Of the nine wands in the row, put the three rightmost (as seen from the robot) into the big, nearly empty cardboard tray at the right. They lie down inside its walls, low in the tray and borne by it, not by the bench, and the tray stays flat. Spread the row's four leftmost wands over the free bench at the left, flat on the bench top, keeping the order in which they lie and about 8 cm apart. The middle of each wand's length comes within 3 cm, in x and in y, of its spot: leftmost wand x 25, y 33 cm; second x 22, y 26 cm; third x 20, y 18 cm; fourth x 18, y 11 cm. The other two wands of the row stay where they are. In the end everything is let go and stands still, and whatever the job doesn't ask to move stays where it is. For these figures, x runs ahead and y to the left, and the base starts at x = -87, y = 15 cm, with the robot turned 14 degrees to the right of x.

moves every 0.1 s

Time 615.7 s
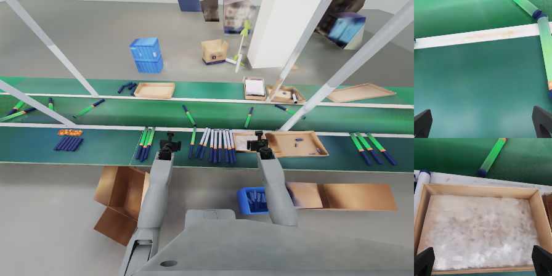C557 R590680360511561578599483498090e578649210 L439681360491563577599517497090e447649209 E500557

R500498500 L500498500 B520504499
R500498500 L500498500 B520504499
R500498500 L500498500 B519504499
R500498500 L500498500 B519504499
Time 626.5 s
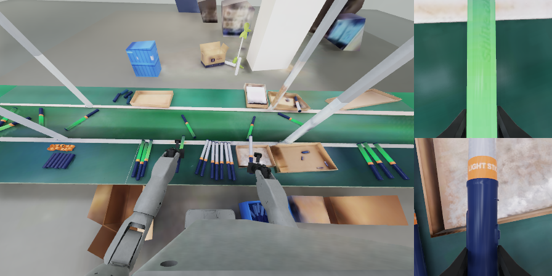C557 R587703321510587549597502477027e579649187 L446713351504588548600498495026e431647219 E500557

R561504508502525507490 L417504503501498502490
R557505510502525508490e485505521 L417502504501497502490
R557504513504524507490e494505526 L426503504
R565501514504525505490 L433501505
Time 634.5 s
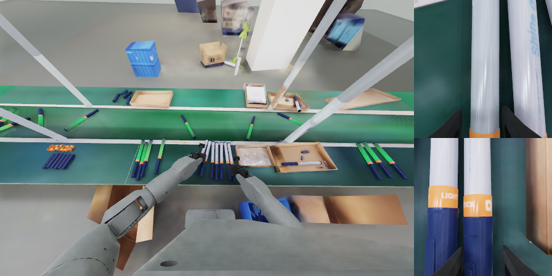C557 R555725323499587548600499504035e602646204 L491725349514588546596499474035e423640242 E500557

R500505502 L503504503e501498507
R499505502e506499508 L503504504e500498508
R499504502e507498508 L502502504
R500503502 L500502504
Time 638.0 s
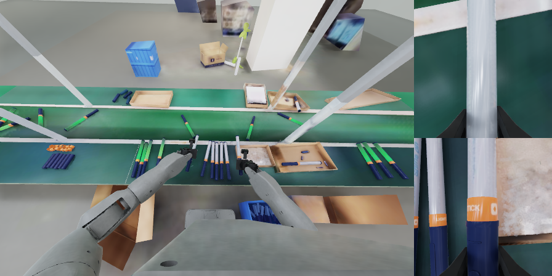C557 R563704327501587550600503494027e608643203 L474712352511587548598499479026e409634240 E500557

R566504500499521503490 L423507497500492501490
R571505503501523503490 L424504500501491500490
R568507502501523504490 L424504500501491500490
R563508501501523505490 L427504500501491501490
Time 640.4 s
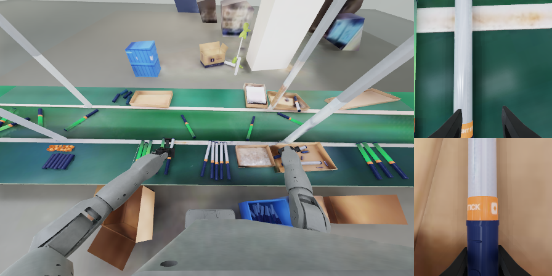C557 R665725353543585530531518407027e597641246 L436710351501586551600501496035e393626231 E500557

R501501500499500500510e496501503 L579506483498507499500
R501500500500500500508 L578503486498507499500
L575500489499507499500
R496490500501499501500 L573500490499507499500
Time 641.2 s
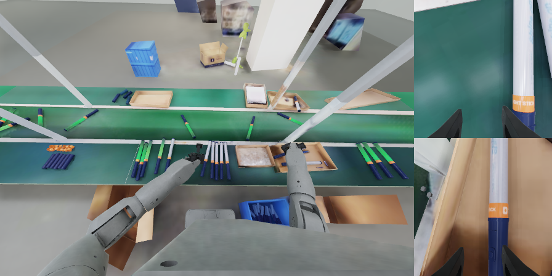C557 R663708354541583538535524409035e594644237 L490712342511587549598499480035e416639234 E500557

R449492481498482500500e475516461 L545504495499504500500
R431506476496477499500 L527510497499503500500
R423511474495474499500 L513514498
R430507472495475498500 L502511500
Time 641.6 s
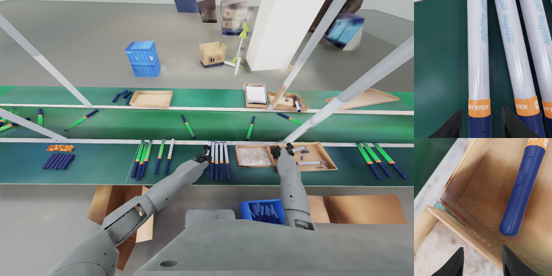C557 R634708348527585545563520425035e588649221 L501716340513587547597499476035e423642236 E500557

R436504473496475497500 L499505501
R440501474497475496500 L501499502
R440500475497475495500 L501498502
R438501475497478495500 L501499501e496497506
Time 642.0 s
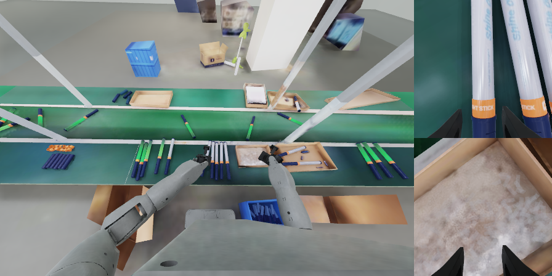C557 R610708340515585550584515448035e590649207 L500716340512588547597499476035e423642236 E500557

R437501476497481496500 Le495497506
R437500478497482496500e514495481
R436500479498483496500e516495487 L497499502
R441499480499483494500
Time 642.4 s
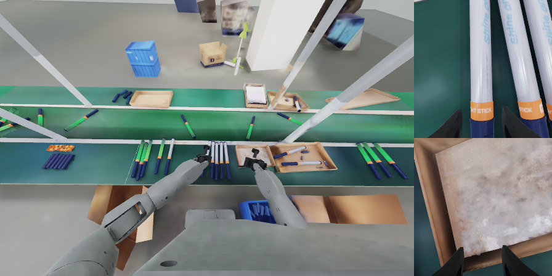C557 R579709331504587549596511474035e594648199 L501716341512587547597499476035e422641238 E500557

R446498482500485494500 L501502498
R442498483499485495500
R440499483499484495500e503500503
R453507488500488496500e506500508
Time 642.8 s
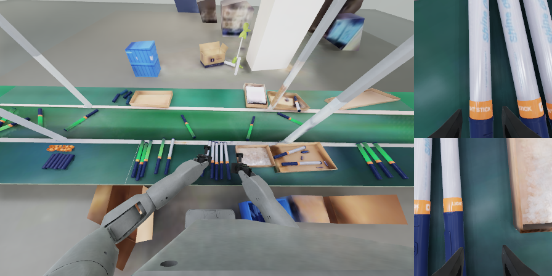C557 R551710321497588547600504498035e594647197 L501716340512587547597499476035e422641238 E500557

R468513495501491497500 Le496497505
R494516504501497497500 Le496497505
R504518505
R505510505e506499507 L499499502
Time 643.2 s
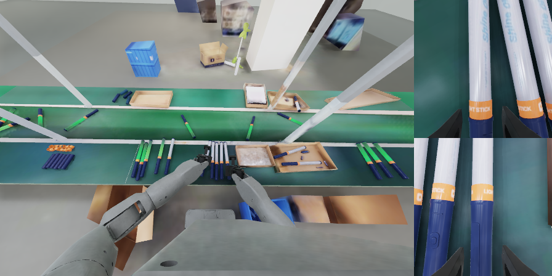C557 R545716320497588547600502504035e595648200 L501716340512587547597499476035e421640239 E500557

R504503504e507499505
R504498504 L501501499
R506497505
R506498505
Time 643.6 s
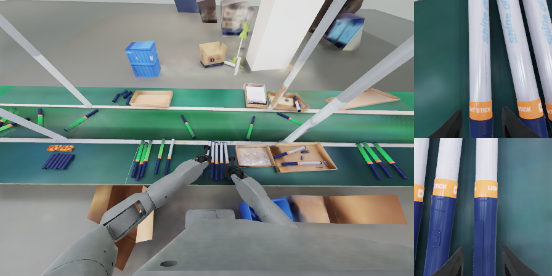C557 R544717319496588547600502504035e597647201 L501716340512587547597499476035e421640239 E500557

R506498505
R504499503
R502499502
hold
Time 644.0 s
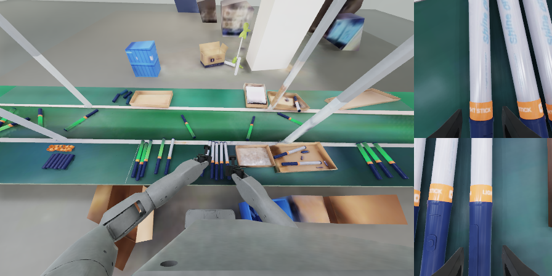C557 R545717320497588547600501504035e597647201 L501716341512587547597499476035e421640239 E500557

hold
R499503501 L500503502
R499506503501500499500 L500506505500499500500
R497507504 L501508507
R496507504500501500500 L502508508500498500500
R495505502 L505504505
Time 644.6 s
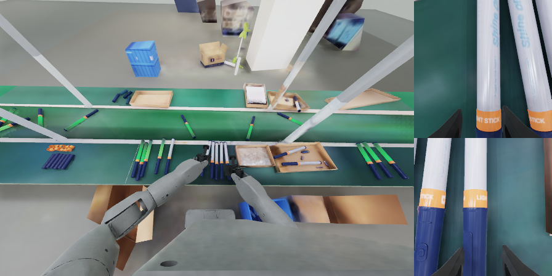C557 R546719322499588548600500502035e596647203 L500719343511587547598500478035e423640241 E500557

R495505503e504500508 L505505504
R497507503e506499510 L503508504
R500509505 L501510505
R504509507 L502510505
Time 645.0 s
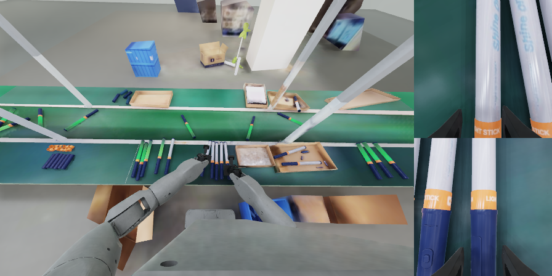C557 R544721323498588548600500502035e597648205 L500721344511587547598500479035e424641242 E500557

R502507504 L504506504
R499507504 L504506504
R498508504 L504507504
R498507503 L503507504
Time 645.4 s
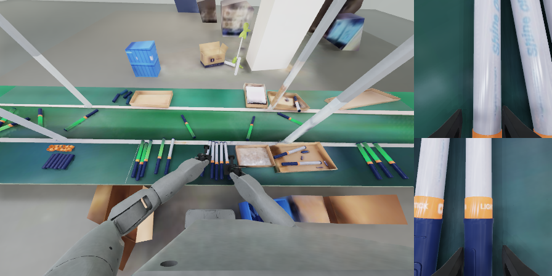C557 R546724325499588548600500502035e597648207 L500724346511587547598499479035e426641243 E500557

R499507503 L502507503
R498509503e503500508 L503508503
R498507502500500500476e503499507 L502505502500500500475
R498502501500500500476 L502502501500500500475
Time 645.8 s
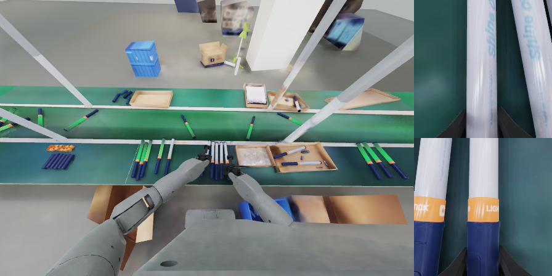C557 R544727325499588548600500503027e597648209 L501726346511587547598499479026e428641244 E500557

R502500501500500500485 L501501500500500500485
R501500501500500500485 L500501500500500500485
R501501500500500500485 L501500501500500500485
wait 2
R500496501 L501497500
R500493501 L501493500
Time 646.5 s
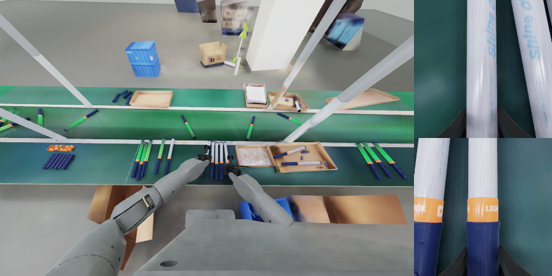C557 R545727325499588548600500503027e597648209 L501726347511587547598499479026e428641244 E500557

R500490500 L501491499
R499490499 L501489499
R499494499 L500493498
R500499498 L498498499
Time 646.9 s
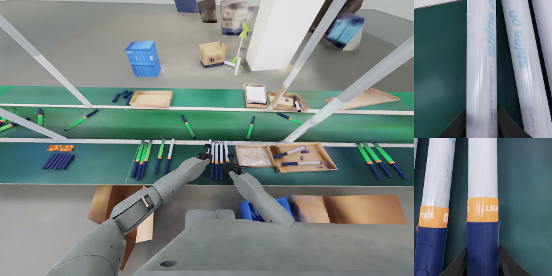C557 R545723327499587549600500502027e597647209 L502722348511587549598499479026e428641244 E500557

R500501497 L498500498
R500501498 L499501497
L499501497
L499500498
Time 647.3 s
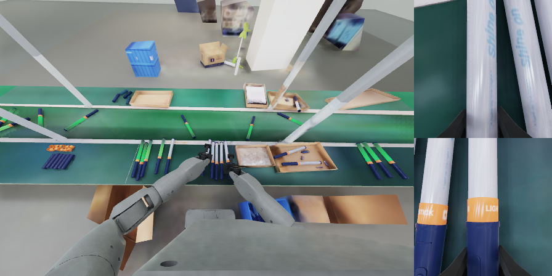C557 R545723326499587549600500502027e597647209 L502723347511587548598499479026e427641244 E500557

hold
hold
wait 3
R500488500 L498488500
R500475500 L496476500
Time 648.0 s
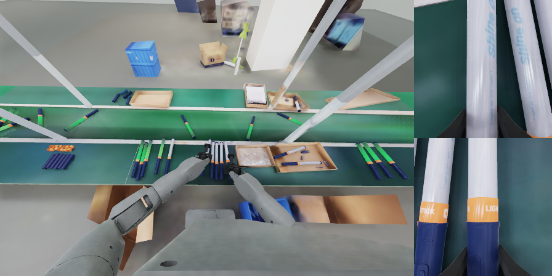C557 R545722326499588548600500502027e597647209 L501721347511587547598499479026e427641244 E500557

R502460501 L478475503501498500490
R505453500501501501490 L460483504501496500490
R524465500501507502490 L437494506501494501490
R540481499501512503490 L424503504500493502490
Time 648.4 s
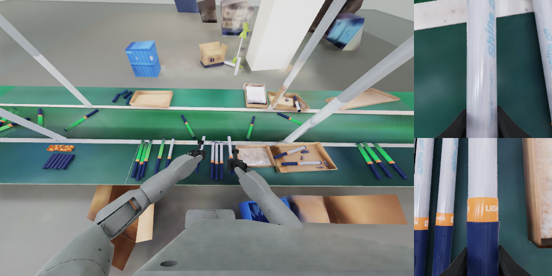C557 R550704327500587550600503496027e599647204 L486712349509587549599499484026e416637241 E500557

R559498496500516502490 L421506502499493502490
R567504495500518503490 L422505504500492501490
R570505496501519503490 L428503506501492500490
R570504497501519503490 L431503507501493500490e476489487
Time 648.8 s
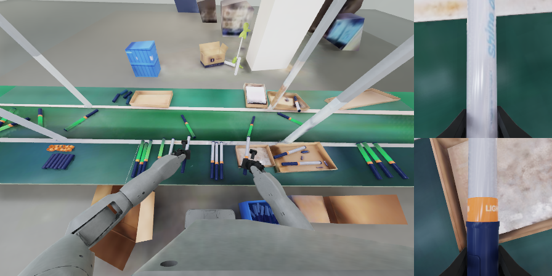C557 R578704327509586549595507471027e602645197 L458714351504587548600499493026e403632236 E500557

R568505496501519503490 L447514504501495500490e488495491
R569505497501520503490e493501489 L460525502501496501490
R569505497501520503490e488503492 L483530497
R566505497502520504490 L499526497
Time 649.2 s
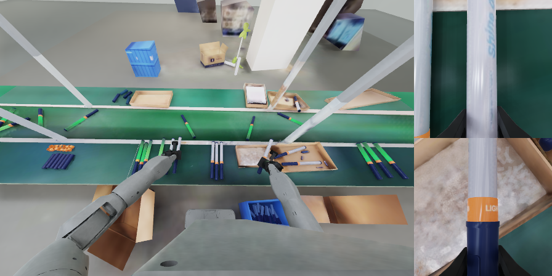C557 R608704327520586547583511445027e602645194 L442722351500588548600501498026e400630235 E500557

R563506498503520504490 L505515502
R565505499503521503490 L505508504
R569504499503522503490e480509515 L502502506
R569503501503523503490e475511523 L501499506
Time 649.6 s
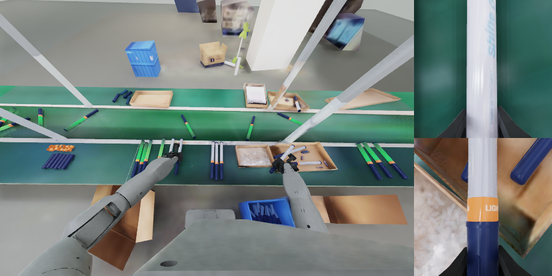C557 R637705324531585542562516423027e598646197 L444726350501588547600500497026e402632235 E500557

R564503503504525503490 L499499505502499500514
R559504506504525503490 L500499504501499500510
R562502506504525502490 L500499504501499500508
R566500505504525501490e489503546 L500499504
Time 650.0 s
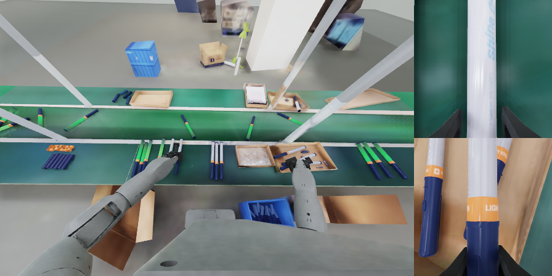C557 R663707324542584533532521407027e594648209 L444725351501588548600500498035e402632235 E500557

R555506505501521500490e489501548 L500487503
R540515507499518500490 L500474501
R513532510493510500490 L512465498
R504541505488506499490 L519465493
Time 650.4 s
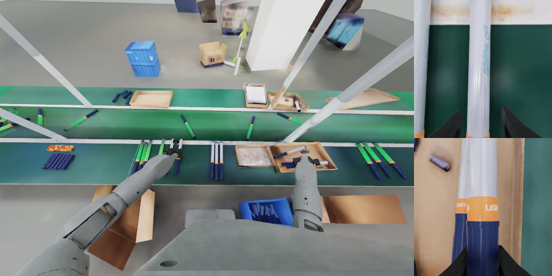C557 R677715325549585518511515402027e592648225 L445714353500586551600500500035e401631234 E500557

R500535503488503499490e494495537 L543481486499502500500
R502525503492502499490e491495534 L563497480498504499500
R501512506497501500490 L580507475497504498500
R496508507 L585506476498504498500e547528493
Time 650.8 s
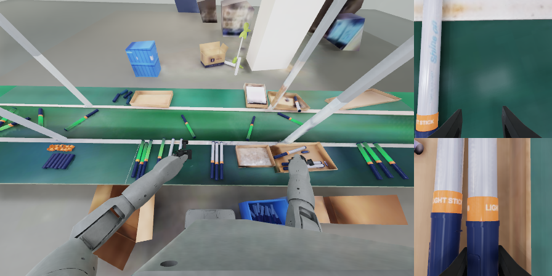C557 R677724325550586508508504400027e591646236 L466711348500587550600501498035e409636233 E500557

R499503503 L583502480499503499500e551528492
R499502501e491500508 L581501480
R500501501500500500514e488500509 L579501480498503498500
R497501503500500500510 L576501481499504498500
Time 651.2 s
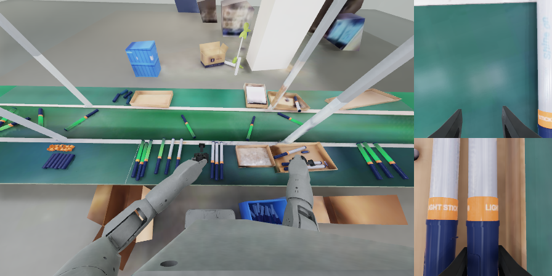C557 R679724324551586507507504400031e589646237 L497711341503587550600499496035e427644232 E500557

R494502506500499500508 L561503486e548515493
R496502503 L551506489e546513491
R498489501505499502500e485504498 L532514490
R499476501510498502500e479507491 L521519489497502500500
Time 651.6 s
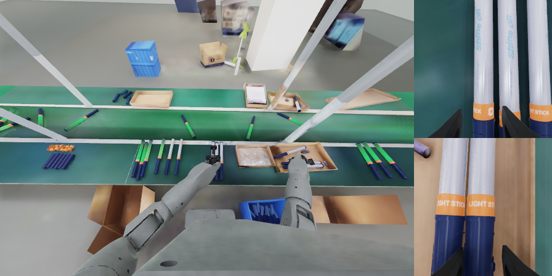C557 R678721326550586512509509401035e586647236 L515713338505587550600498494035e441648230 E500557

R494463496513495501500 L504514494
R488460489514491501500 L495507500e508503493
R480473465507484499500 L497502500e509503490
R474488445499478496500e485510421 L500502497
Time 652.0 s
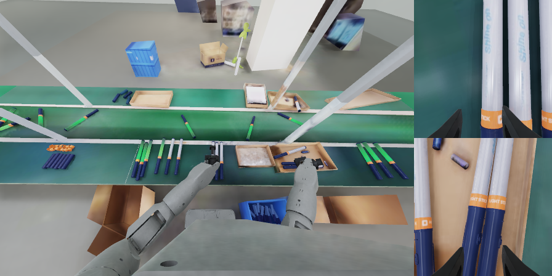C557 R674706323546582533523525406035e580650222 L512715340502586551600500496035e444649229 E500557

R465497433495473495500e493504403 L507504491
R456498427495469494500e502495386 L504504493
R457495428496469494500e511487383 L499502498
R458493426496468493500e520478380 Le507502493
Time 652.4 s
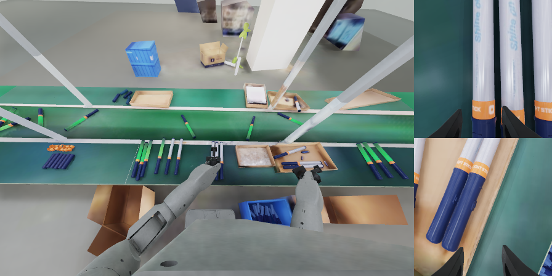C557 R665706309541582541544522413035e579650200 L514716338503587549600500494035e445649228 E500557

R463494432496471494500e525474389 Le509503492
R467494437496473494500e528471399 L502501498
R472496450496479496500e523475421 L505502496
R479498462496484497500e517480443
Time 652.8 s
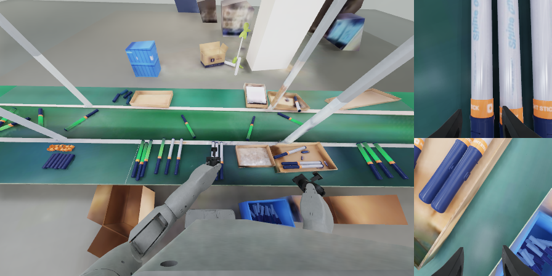C557 R658704296536581547561518423035e584646180 L514716337503587549600500494035e446650226 E500557

R488499474497490498500e511486463 L497500502
R498500486498497498500 L498500501
R503499498
R503497502
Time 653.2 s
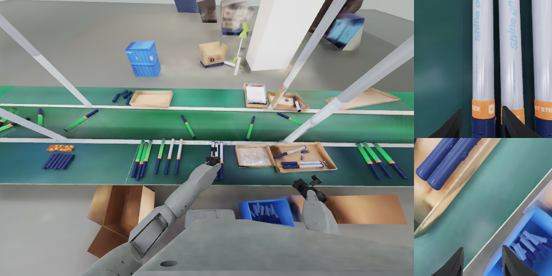C557 R655705291533582547566516426035e586643172 L514716337503587549600500494035e446650226 E500557

R503498501
R503498500
R502499500
hold
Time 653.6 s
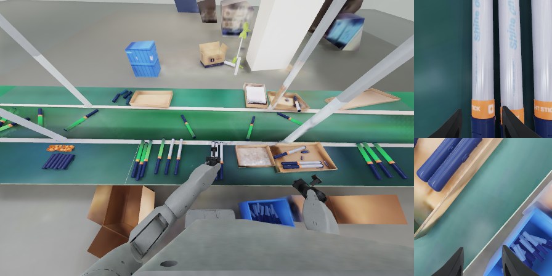C557 R655705291534581547566516427035e586643172 L514716337503587549600500494035e447650226 E500557

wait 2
L499503504
L499505506
L499507509
L499506511
